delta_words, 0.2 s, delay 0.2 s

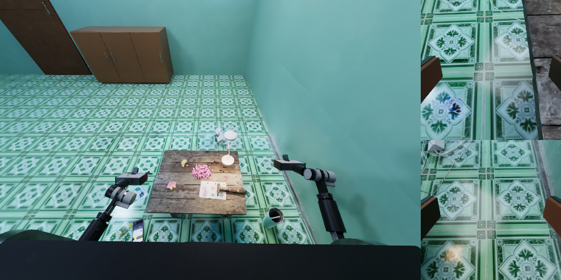R 461 789 560, -2 67 74, 100 2 0, 74. L -446 838 496, 2 67 74, 100 0 -2, 74. Base. Camera 940, 0 73 69, 100 0 0

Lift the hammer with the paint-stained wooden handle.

R right 0 L right 0 B519498500
